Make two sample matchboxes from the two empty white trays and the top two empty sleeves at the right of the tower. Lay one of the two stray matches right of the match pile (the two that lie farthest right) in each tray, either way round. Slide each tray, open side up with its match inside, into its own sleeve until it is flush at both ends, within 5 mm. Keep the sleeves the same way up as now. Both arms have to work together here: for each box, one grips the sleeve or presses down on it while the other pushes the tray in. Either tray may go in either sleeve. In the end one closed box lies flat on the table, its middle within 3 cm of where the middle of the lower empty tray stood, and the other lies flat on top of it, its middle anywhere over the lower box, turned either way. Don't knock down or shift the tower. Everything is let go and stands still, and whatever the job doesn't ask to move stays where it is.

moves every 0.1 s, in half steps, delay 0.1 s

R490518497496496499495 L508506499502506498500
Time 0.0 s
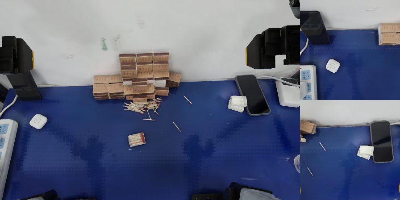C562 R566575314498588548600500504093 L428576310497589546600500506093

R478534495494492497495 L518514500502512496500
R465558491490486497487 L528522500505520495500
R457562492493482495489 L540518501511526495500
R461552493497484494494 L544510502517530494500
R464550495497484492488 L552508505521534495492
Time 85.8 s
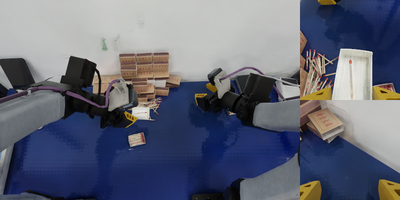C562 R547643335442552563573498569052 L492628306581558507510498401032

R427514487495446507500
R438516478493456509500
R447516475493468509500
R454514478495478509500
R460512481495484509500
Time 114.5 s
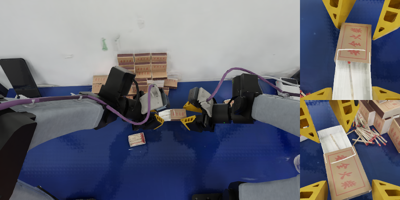C562 R529637309418554521527504596039 L513637308580559509514495401031

R497494508504494502500 L506494501496508499500
R495494505 L504494497496508499500
R496496503 L501496496496506499500
R498498502 L501498496496506499500
L499498496496506499500
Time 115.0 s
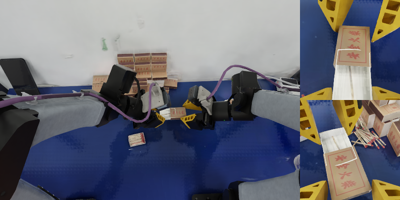C562 R528637310417553519524503597039 L513637309581559508512496401031

L499498496496506499500
L499498494496504499500
L499500494
L501500494
L501500496
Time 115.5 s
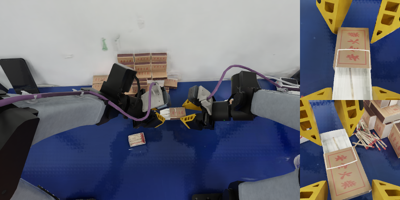C562 R528636310417552518524503597039 L514636309581559506511496401031

hold
hold
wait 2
L506500501498500502500
L512500504499500506500
L515500506499498508500
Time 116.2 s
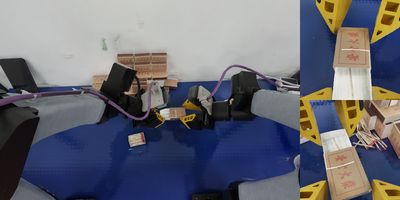C562 R528636310417552518524504597039 L514636309581559505510494401031

L519500508501498510500
L517502506501496508500
L515502506501496506500
R496500498 L514500504503496504514
R496498498 L514500504501496504513
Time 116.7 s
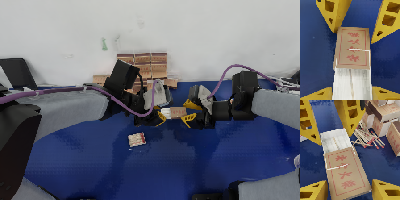C562 R529636310417553519524503597039 L514636309579561504510494401033

R496498498 L511500505503496504508
R497500496 L504500517504494502500
L500502516504494502500
L498502516505494505500
L484504514508498499500
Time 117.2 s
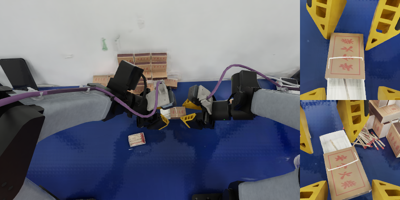C562 R528636310417553519524502597039 L516636308579562502509492401044

L470506514511504491500
L458508511512508487500
L451512504514514482500
L465512493510514485500
L484508486507514489500
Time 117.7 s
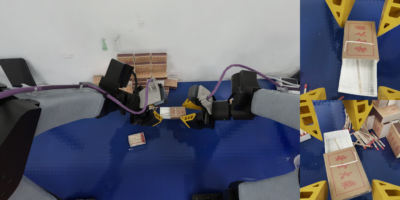C562 R528636310417553519524502597039 L511637312580559505509495401044

L496500485507512491494
L498500488507510493494
L495502489505508493487
L495502489505506495487
L495504491503504494489
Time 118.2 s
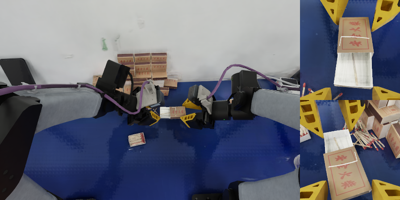C562 R528636311417552519524502597039 L510638310582557502504497400030

L494502499502500496495
L496500503
L498500504
hold
hold
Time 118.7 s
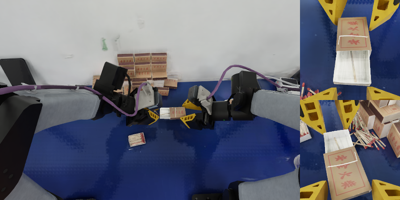C562 R528637310417552519524503597039 L509638310584555502504499400023

L514502498
L524500499
L528502500
L530502500
L530502506
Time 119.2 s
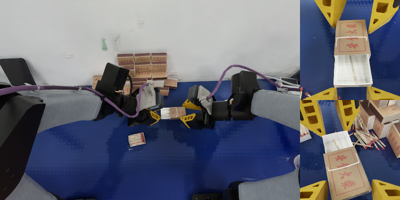C562 R528636310417552519524503597039 L511638310584554502503499400023

L527500509
L527498511
L528494514
L530492516
L526492517
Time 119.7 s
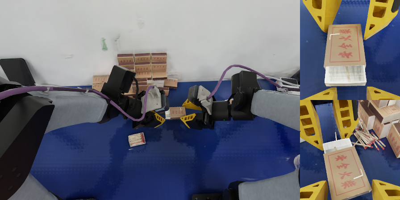C562 R528636310417552519524502597039 L515639308584554500502497400023

L522490521
L516490520504496502500
L514490520
L514490518
L512492516
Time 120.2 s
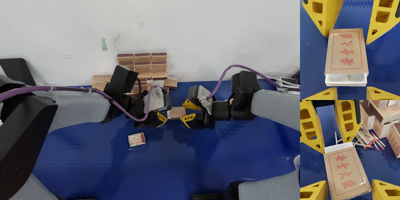C562 R528636310417552519524502597039 L516639309584554501503497400023

L510494513
L504496513
L500496512
hold
hold
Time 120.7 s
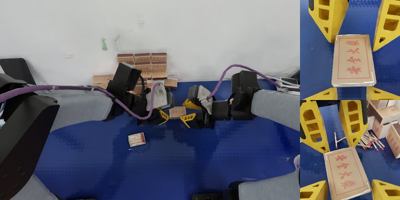C562 R528636310417552519524502597039 L518638311583555503504499400023

hold
L501500496
L501500494
L501500494
L501500496
L499500496
L499500496
L501500496
L475494493
L448488493
R516498502500502500500 L427472485498502500511
R530498504 L416454479500502498511
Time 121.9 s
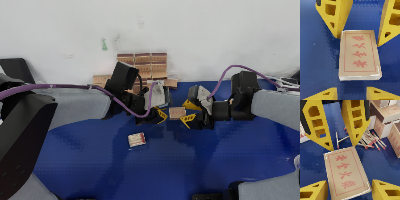C562 R528636310417552519524503597039 L514638312583556503505497400025

R540496505504504501500 L420444466502506498506
R551496509508516499500 L423448456500508498507
R554498505510524497500 L424458450496508499507
R563500500512534498500 L445476455494508501500
R566498500517540494500 L471488460494508501500
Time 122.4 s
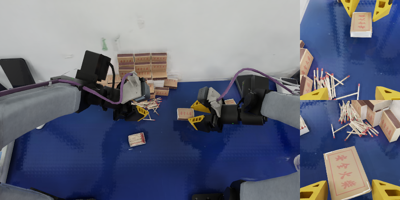C562 R536637308419553525533505594039 L500628312583555506507500400039

R575498510519546492500 L490494466496510499500
R577498514519548492500 L495492475498508498500
R581500516519548490500 L496490481
R583500517517550490500 L496488485
R585498517518550488500 L495488489
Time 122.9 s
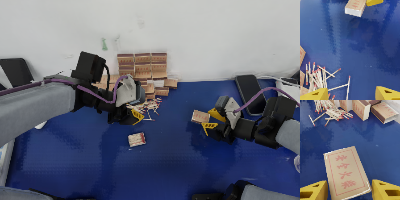C562 R548637305431552550559500581039 L498628308583556502504498400039

R587498515518550486500 L497490494
R589498513518550486500 L498494498
R585500513516548486500 L498500498
R573498515512538485500
R567496515512532483500
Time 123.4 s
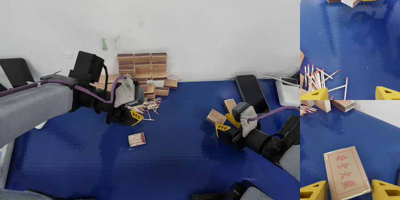C562 R560638304449549571580495560039 L497626307584555501503499400039

R565496514510530483500
R561498512510530485500
R555498511508526485500
R551496511508522485500
R551494511508522483500
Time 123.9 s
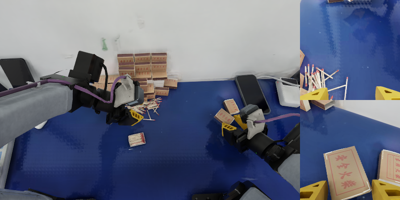C562 R566638305460547578587493549039 L497626307584555502503499400039

R549494510508522483500
R549496508508522483500
R547496510506520485500
R543494510506518485500
R537494511506514485500
